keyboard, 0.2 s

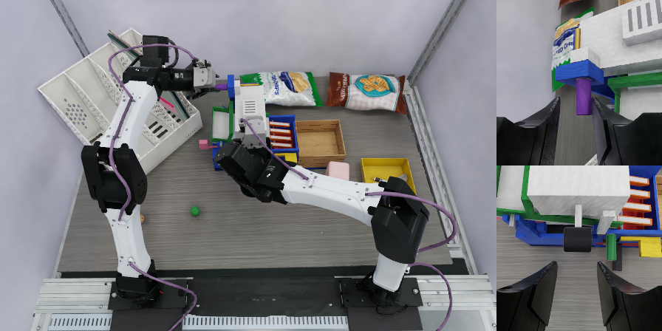R -10 783 465, -4 50 87, 100 1 3, 43. L -104 705 656, 88 37 29, 6 52 -85, 32. Camera 964, -2 87 49, 100 2 0

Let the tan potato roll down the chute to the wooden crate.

R> d35 f11 s15 k4 l1 x22 L> a10 s21 k1 q1 z8
